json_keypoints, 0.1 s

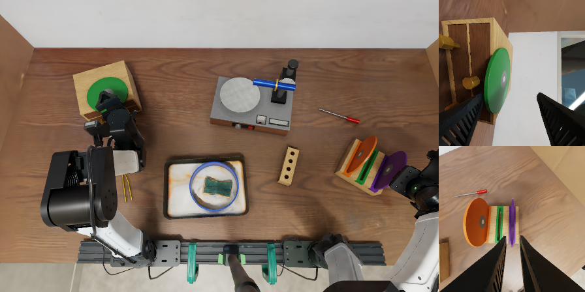R 201 -455 168, 50 -34 -79, -55 -84 1, 22. L 442 382 125, 80 57 -19, 15 12 98, 82. Camera 64 35 786, 34 0 -94, 0 -100 0
{"right": {"points": [140.7, -413.9, 263.6, 212.5, -437.3, 168.1, 189.6, -472.4, 168.6]}, "left": {"points": [345.7, 314.4, 148.7, 449.7, 388.3, 175.4, 434.1, 376.1, 75.4]}}

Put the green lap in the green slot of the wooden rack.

{"right": {"points": [140.5, -413.9, 263.5, 213.1, -436.4, 168.0, 189.0, -473.3, 168.6]}, "left": {"points": [354.2, 318.4, 144.4, 458.8, 392.0, 170.8, 442.3, 379.8, 70.2]}}
